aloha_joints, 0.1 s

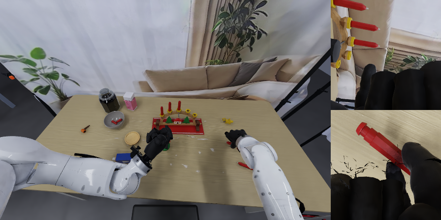R joints -99 -68 98 -98 -89 -14 32, 433 -383 47, 5 17 -98, -94 34 1, 13, tips 15 -137 198, 21 -149 187, -4 -128 129, 4 -129 100, 23 -132 101. L joints 28 -53 33 -106 143 51 -51, 416 19 203, 89 1 -45, 33 -69 64, 54, tips -31 124 200, -16 190 195, -21 138 96, -6 135 87, 10 128 81. Camera 90 -17 708, 67 1 -74, 1 -100 -1
[0.490, -0.921, 0.581, -1.857, 2.491, 0.887, -0.893, 0.58, -0.031, 0.124, 0.200, -0.016, 0.190, 0.195, -0.021, 0.138, 0.096, -0.006, 0.135, 0.087, 0.010, 0.128, 0.081, -1.727, -1.180, 1.704, -1.713, -1.551, -0.240, 0.567, 0.14, 0.015, -0.137, 0.198, 0.021, -0.149, 0.187, -0.004, -0.128, 0.129, 0.004, -0.129, 0.100, 0.023, -0.132, 0.101]

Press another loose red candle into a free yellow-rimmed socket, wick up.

[0.519, -0.902, 0.538, -1.866, 2.464, 0.892, -0.845, 0.61, -0.031, 0.125, 0.200, -0.015, 0.190, 0.195, -0.021, 0.138, 0.096, -0.006, 0.135, 0.087, 0.010, 0.128, 0.081, -1.731, -1.177, 1.711, -1.736, -1.544, -0.244, 0.582, 0.00, 0.015, -0.137, 0.198, 0.021, -0.149, 0.187, -0.004, -0.128, 0.129, 0.004, -0.129, 0.100, 0.023, -0.132, 0.101]
